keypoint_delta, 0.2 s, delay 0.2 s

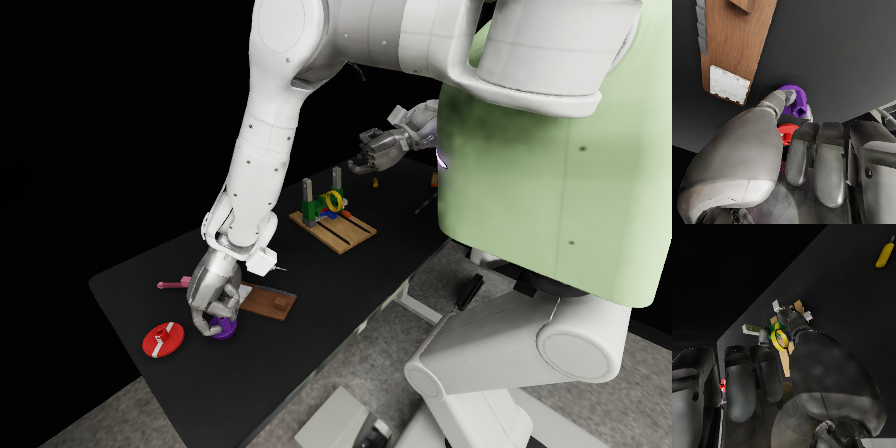R 54 352 820, -70 32 64, 65 -8 75, 28, tips -46 -77 197, -44 -113 198, -24 -79 96, -4 -83 91, 16 -88 80. L -221 515 393, 21 97 -14, -58 1 -81, 18, tips -42 81 194, -42 107 195, -25 76 99, -5 79 94, 14 82 85. Camera 564, 0 57 82, 100 0 0

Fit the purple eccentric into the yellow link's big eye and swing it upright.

R500500500497500496503500503t500499500i500500500 L500505500511500515490500486t500499500i500501500r500500500
